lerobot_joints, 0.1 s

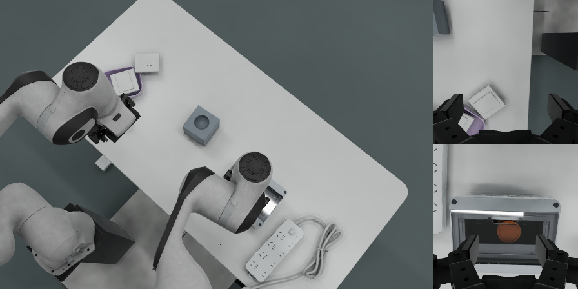R joints 1 -18 14 -134 5 117 143, 435 -124 219, 0 0 -100, -7 100 0, 58. L joints 0 -43 0 -140 1 98 44, 330 252 315, 1 2 -100, -100 0 -1, 85. Camera 224 -202 1424, 21 18 -96, 66 -75 0
{"right_j1.pos": 1.2, "right_j2.pos": -17.6, "right_j3.pos": 14.0, "right_j4.pos": -134.4, "right_j5.pos": 4.9, "right_j6.pos": 117.3, "right_j7.pos": 143.0, "right_grip.pos": 68, "left_j1.pos": -0.4, "left_j2.pos": -42.5, "left_j3.pos": 0.0, "left_j4.pos": -140.2, "left_j5.pos": 0.8, "left_j6.pos": 98.3, "left_j7.pos": 44.4, "left_grip.pos": 100}

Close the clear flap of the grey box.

{"done": true}
